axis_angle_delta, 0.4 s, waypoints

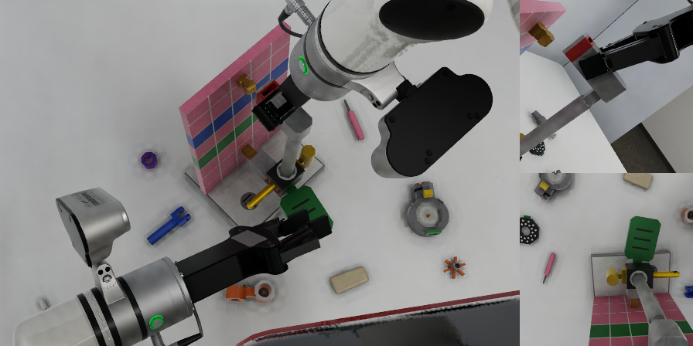R 380 -12 268, 26 17 -95, -54 84 0, 24. L 257 -15 251, 33 -91 -24, -48 -38 79, 30. Camera 100 55 831, 35 -6 -93, -16 -99 0

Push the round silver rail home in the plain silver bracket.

right position: 0.1 0.0 -0.2; rotation: -0.03 -0.20 -0.98 0.3; gripper: 0.0
left position: 0.0 0.0 0.0; rotation: 0.95 0.31 -0.04 0.1; gripper: 3.1
